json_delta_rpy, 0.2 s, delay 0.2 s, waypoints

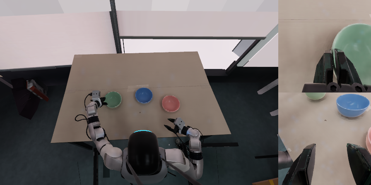R 207 -165 121, 54 74 -41, 79 -61 -5, 42. L 424 264 58, 72 -28 -63, -16 -96 24, 4. Camera -31 33 975, 47 -3 -88, -4 -100 1

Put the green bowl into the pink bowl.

{"right": {"position": {"x": 0.2, "y": 0.0, "z": 0.1}, "rotation": {"roll": -0.4, "pitch": -0.4, "yaw": 0.2}}, "left": {"position": {"x": -0.3, "y": -4.0, "z": -3.5}, "rotation": {"roll": -0.2, "pitch": 0.8, "yaw": -0.9}, "grip": 0.00}}
